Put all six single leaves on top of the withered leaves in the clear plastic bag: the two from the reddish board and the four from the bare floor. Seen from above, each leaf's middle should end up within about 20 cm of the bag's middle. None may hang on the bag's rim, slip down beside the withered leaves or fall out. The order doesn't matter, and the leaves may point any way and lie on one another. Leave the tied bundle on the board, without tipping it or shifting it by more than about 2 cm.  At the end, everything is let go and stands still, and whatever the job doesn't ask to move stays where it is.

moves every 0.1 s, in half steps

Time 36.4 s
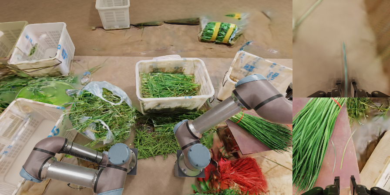C556 R734720386500600500504500600020 L387854278500600500545500589019

hold
hold
L500500500500500500483
L500500500500500500484
L498500500500500500484
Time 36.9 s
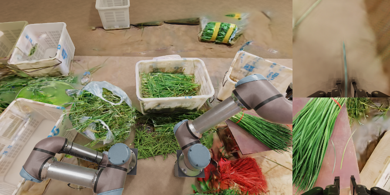C556 R734720386500600500504500600020 L387854278500600500545500589016

hold
L498500500500500500491
hold
hold
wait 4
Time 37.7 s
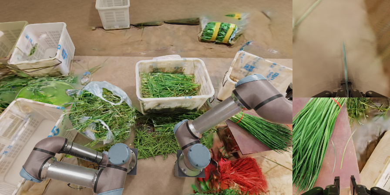C556 R734720386500600500504500600020 L387854278500600500545500589004

hold
L502488506
L507478511
L509468517
L512464519
L509470515
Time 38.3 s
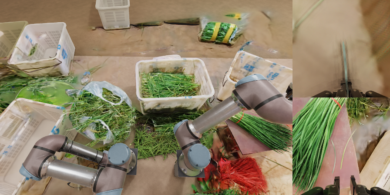C556 R734720386500600500504500600020 L388851280500600500545500589004

L507480511
L505488508
L502494504
L500496502
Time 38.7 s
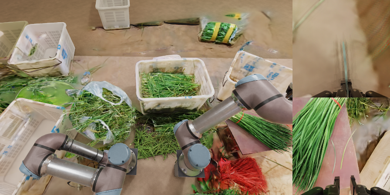C556 R734720386500600500504500600020 L388849281500600500545500589004

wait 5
L498498502
L489492507
L475482514
L458468525
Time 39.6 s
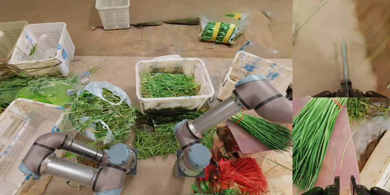C556 R734720386500600500504500600020 L387848282500600500545500589004

L441452537
L426434548
L413414561
L405396572
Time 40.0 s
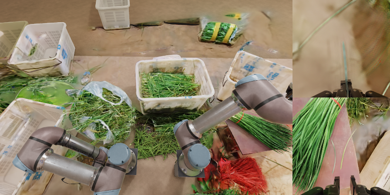C556 R734720386500600500504500600020 L378841287500600500545500589004

L404376582
L407358590
L414340597
L424324602
